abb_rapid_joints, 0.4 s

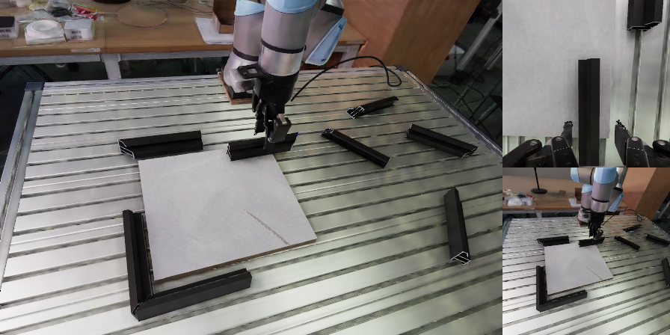R joints 50 -107 152 -134 -90 -132, 281 -58 56, 0 1 -100, -100 -5 0, 48. Camera 744 -295 494, -63 30 -72, 30 95 13
MoveAbsJ [49.9,-107.4,151.6,-134.5,-89.7,-132.3], vmax, fine, tool0;
g_MoveTo 48.3;

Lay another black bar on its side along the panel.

MoveAbsJ [50.0,-106.5,151.9,-135.6,-89.8,-132.3], vmax, fine, tool0;
g_MoveTo 47.6;
